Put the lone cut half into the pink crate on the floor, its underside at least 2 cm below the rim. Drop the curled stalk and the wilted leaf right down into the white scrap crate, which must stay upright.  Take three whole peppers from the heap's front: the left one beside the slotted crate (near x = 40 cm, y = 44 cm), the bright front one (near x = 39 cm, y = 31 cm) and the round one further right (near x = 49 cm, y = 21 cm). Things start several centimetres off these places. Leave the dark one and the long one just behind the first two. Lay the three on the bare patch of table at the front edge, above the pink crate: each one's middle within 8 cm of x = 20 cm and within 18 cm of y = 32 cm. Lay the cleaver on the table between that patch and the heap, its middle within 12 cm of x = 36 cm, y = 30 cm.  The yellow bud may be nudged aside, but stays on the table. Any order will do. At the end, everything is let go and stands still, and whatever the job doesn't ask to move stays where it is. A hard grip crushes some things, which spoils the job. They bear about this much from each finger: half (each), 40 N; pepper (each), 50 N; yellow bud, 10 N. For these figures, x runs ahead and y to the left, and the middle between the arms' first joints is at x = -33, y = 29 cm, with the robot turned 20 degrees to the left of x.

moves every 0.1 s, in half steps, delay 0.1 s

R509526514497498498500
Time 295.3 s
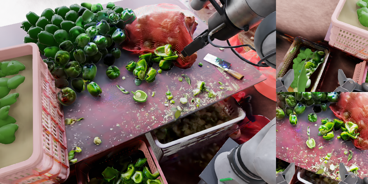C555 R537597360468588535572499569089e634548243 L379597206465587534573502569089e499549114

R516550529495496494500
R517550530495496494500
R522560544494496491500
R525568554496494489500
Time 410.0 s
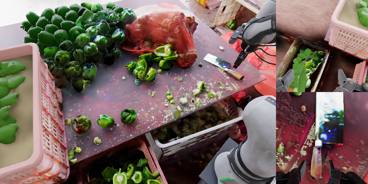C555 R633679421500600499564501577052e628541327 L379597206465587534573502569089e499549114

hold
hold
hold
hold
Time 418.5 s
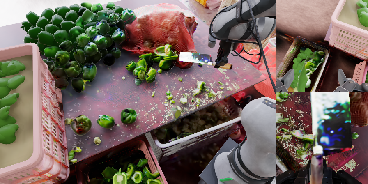C555 R591659401498600501526499596026e587522305 L379597206465587534573502569089e499549114

R391518443498486496490e625506487
R383514439498484496490e624506488
R409508449499488494490e624506491
R425500451501490496490e626506492
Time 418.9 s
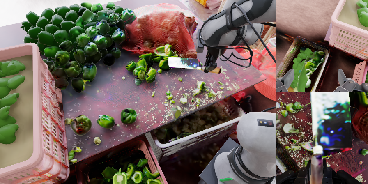C555 R576661395497600499518501598026e587522303 L379597206465587534573502569089e499549114

R439496454502492494490e626506495
R439494454502492494490e626506499
R453496462501496496490e628506506
R447496460501494496490e624506511
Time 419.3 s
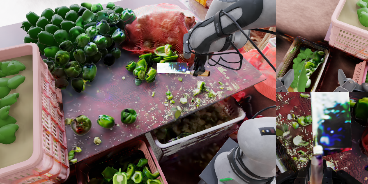C555 R563662390498600499511501599026e585521301 L379597206465587534573502569089e499549114

R444498461502494497490e620506517
R432498457502492497490e613506523
R449498461502496497490e614506525
R443498462502496497490e604506528
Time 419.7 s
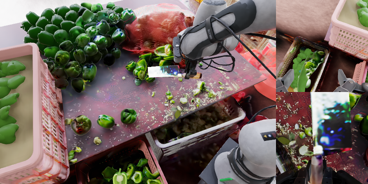C555 R552662386498600499505501600026e583521300 L379597206465587534573502569089e499549114

R442498464502494497490e592504531
R430500463502492497490e578504536
R448500469501494496490e577504538
R443502472501494496490e560504540
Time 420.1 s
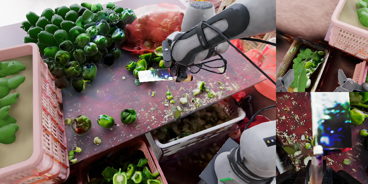C555 R541662381498600500499500600026e582521299 L379597206465587534573502569089e499549114

R438504479501494496490e540504543
R427506480501492496490e519506542
R440508487501494496490e518506543
R434512491500494497490e493508540
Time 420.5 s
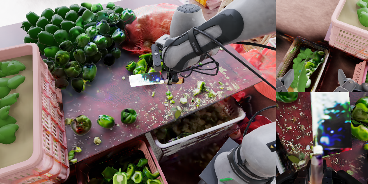C555 R531662377498600500493500600026e580521299 L379597206465587534573502569089e499549114

R431514495500492497490e469510532
R418514496500492497490e446514522
R434514498501494496490
R430516500501494496490e426516502
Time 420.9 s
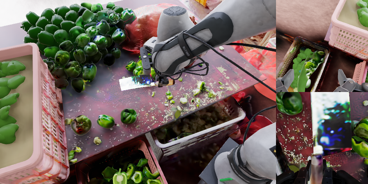C555 R519663375498600500487500599026e577522302 L379597206465587534573502569089e499549114

R426516502501492496490e407520490
R415518503501490496490e388526479
R432516504501494496490e393524469
R430518507499494494490e377528457
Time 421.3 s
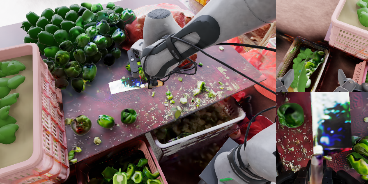C555 R506664373498600500480499598026e573524307 L379597206465587534573502569089e499549114

R427518507499492494490e365534446
R414518508500490493490e351540435
R423516499502492491490e355536423
R403516492503488490490e341542412
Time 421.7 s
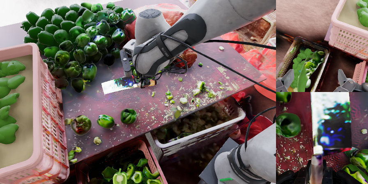C555 R500666376495600498478501598026e570526312 L379597206465587534573502569089e499549114

R378516486504484488490e325550406
R351518485506480489490e308560403
R352516486507480490490e309558401
R351518488509480492490e310558400
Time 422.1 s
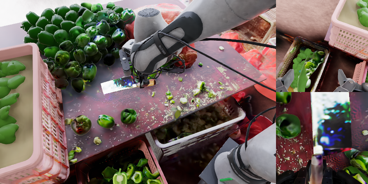C555 R500667376496600496478503597026e569527313 L379597206465587534573502569089e499549114

R351518488509480492490e310558400
R351520488510480490490e310558400
R350520490512480491490e310558400
R350518490512480491490e310558400
R350518490512480491490e310558400
R350518490512480491490e310558400
R350518490512480491490e310558400
R350518490512480491490e310558400
R350518490512480491490e310558400
R350518490512480491490e310558400
R350518490512480491490e310558400
R500500500500500500490
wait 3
R496504499e496502505
R484516498499496494490e488510519
R466532495500490490490e477522540
R442552491500484487490e467540568
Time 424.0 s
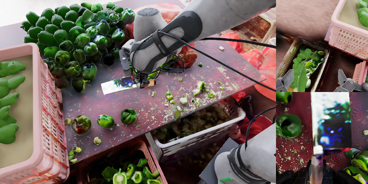C555 R500667376497600495477504597026e568528314 L379597206465587534573502569089e499549114

R412566487501480486490e459556592
R390574487501482488490e459574612
R378572496502484494490e467586623
R373560509502490501490e481594628
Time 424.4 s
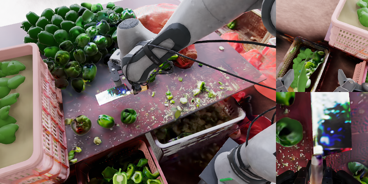C555 R491675371506600497466505594026e563533322 L379597206465587534573502569089e499549114

R372546521503496510490e493596625
R377528530503500512490e505592614
R392510534504504515490e512580594
R414498531502506514490e516560572
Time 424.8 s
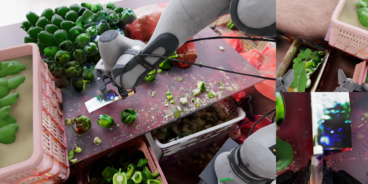C555 R476684371506600499460503592026e559544336 L379597206465587534573502569089e499549114

R439488524500506513490e518540549
R460482520502506511490
R471478516501506508490
R476476512501506508490
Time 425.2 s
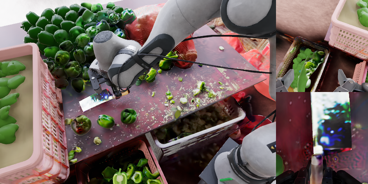C555 R469686374504600499461502592026e559550342 L379597206465587534573502569089e499549114

R477476510501504508490
R478476509501504508490
R481478508501504508490
R485484504501502506490
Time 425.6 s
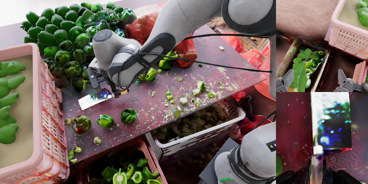C555 R468684375502600500462501593026e560551343 L379597206465587534573502569089e499549114

R488490499
R492496494
R495500494
R498500496
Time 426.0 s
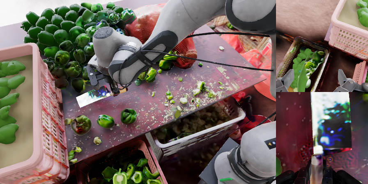C555 R467683375500600500463500593026e561551344 L379597206465587534573502569089e499549114

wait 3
R499516502
R499530502
R496538502
R495534504e499530524
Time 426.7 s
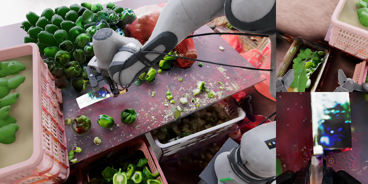C555 R467684374501600500462501593026e561552345 L379597206465587534573502569089e499549114

R492532504e501532526
R490528503
R492524501
R493520500
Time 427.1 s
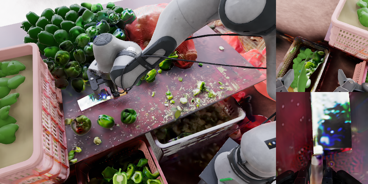C555 R467689375501600501462500593026e560556348 L379597206465587534573502569089e499549114

R493518500
R493518500e509526522
R496516499e512526521
R496512499
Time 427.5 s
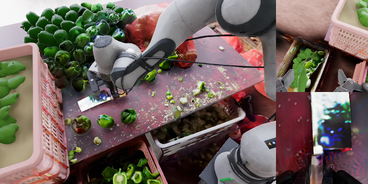C555 R466692375501600501462499593026e560559350 L379597206465587534573502569089e499549114

R497508498
R500504497
R501502496
R501502496499502502524
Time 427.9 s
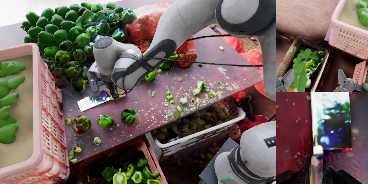C555 R466693375500600500462500593026e561560351 L379597206465587534573502569089e499549114

R501502496499502502524
R501502496499500502524
R501502496497500500516
R504506495498500499506
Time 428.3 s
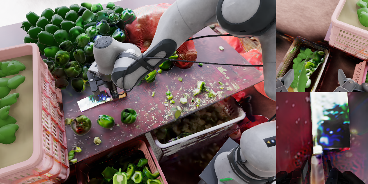C555 R465692375500600500463499593047e562560351 L379597206465587534573502569089e499549114

R504506495
R504506495
R502504497
hold
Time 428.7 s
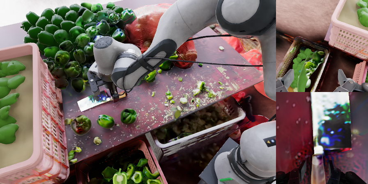C555 R465693375500600500463500593050e562561352 L379597206465587534573502569089e499549114

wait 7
R502474501
R502448501
R509408502
R516376502
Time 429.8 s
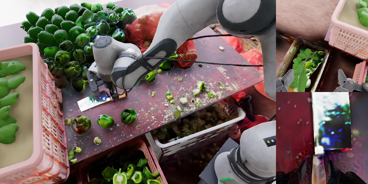C555 R465689375500600500463500593050e563558351 L379597206465587534573502569089e499549114

R533356500500498500540
R551352496498498499540
R559372492500498497537
R560394490500496497527
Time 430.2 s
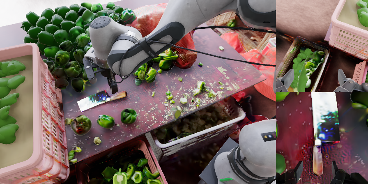C555 R466671377499600500464500593067e568551347 L379597206465587534573502569089e499549114

R548436486500496497517
R535468484500496497507
R525490484
R516500485
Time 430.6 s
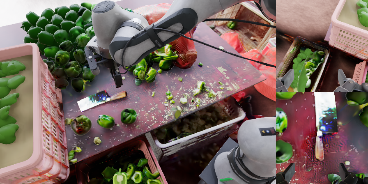C555 R470660377500600502464498593090e573543341 L379597206465587534573502569089e499549114

R512500487
R510498490
R508496493
R505494496
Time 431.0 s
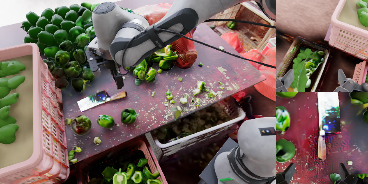C555 R472661375501600500463500593090e574542341 L379597206465587534573502569089e499549114

R502496497
hold
hold
R494500501
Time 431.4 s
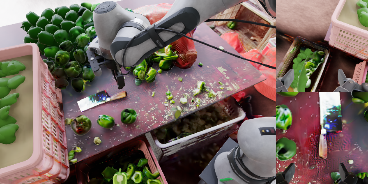C555 R473660375501600500463500593090e574541339 L379597206465587534573502569089e499549114

R494502501
R496502502
R496502502
hold
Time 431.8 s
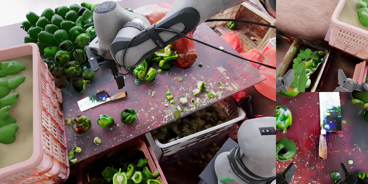C555 R472660375501600500463500593090e574541339 L379597206465587534573502569089e499549114

hold
hold
hold
hold
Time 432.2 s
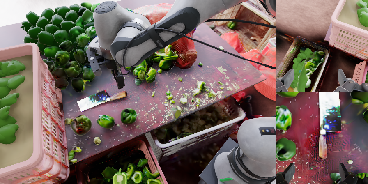C555 R472660375500600501463500593090e574541339 L379597206465587534573502569089e499549114

hold
hold
hold
hold
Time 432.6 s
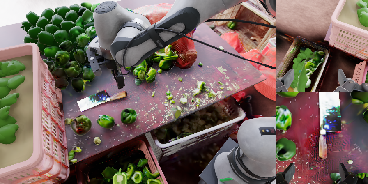C555 R472660375500600501463500593090e574541339 L379597206465587534573502569089e499549114

hold
hold
hold
hold
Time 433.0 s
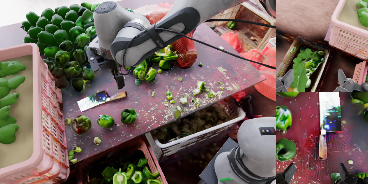C555 R472660375500600500463500593090e574541339 L379597206465587534573502569089e499549114

done
